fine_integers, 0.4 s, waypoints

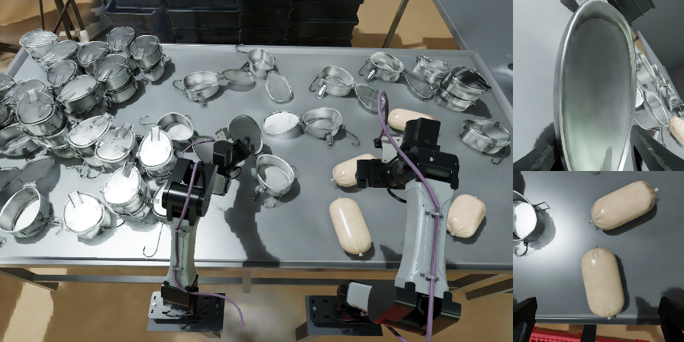R 278 -272 325, 46 1 -89, 0 -100 -2, 90. L 544 87 109, 90 -35 -28, -3 -66 75, 45. Camera -125 39 969, 54 0 -84, 2 -100 2
27754,-27198,32480,-30359,43,-7432,8960,54414,8660,10946,19927,5331,12512,4523

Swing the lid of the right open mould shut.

27753,-27197,32481,-30359,44,-7432,8960,51284,6124,16564,20154,-2548,15852,3732
